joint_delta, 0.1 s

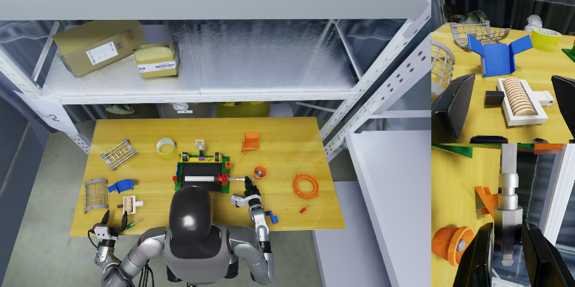R joints 16 -22 -9 -37 -66 -9 21, 259 -195 123, 95 17 -28, 27 9 96, 22. L joints 38 45 3 19 -82 -50 -55, 124 353 81, 100 -8 -5, -8 -99 11, 70. Camera -82 -38 1116, 46 -2 -89, 0 -100 2

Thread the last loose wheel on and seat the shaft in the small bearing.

R500500500500500500500478 L543473506518497480530501
